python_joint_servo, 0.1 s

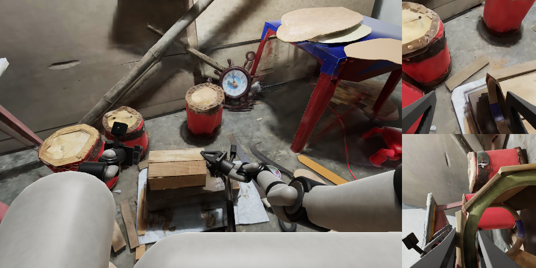R joints -12 -14 19 -37 30 42 -52, 565 50 278, 59 81 -5, -6 -1 -100, 21. L joints 18 29 14 -114 13 34 -21, 548 321 345, 81 -15 -56, -20 -98 -3, 75. Torso joints 181. Base. Camera 64 61 916, 70 0 -72, 0 -100 0
right.servo_j([-0.203, -0.246, 0.327, -0.648, 0.519, 0.726, -0.913])
right.gripper.move(0.021)
left.servo_j([0.307, 0.502, 0.240, -1.989, 0.231, 0.602, -0.364])
left.gripper.move(0.075)
torso.move(0.181)
base.move(0.000, 0.000, 0.000)

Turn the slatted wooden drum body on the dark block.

right.servo_j([-0.247, -0.240, 0.328, -0.648, 0.487, 0.797, -0.931])
right.gripper.move(0.000)
left.servo_j([0.343, 0.529, 0.278, -2.040, 0.276, 0.609, -0.418])
left.gripper.move(0.072)
torso.move(0.162)
base.move(0.000, 0.000, 0.001)
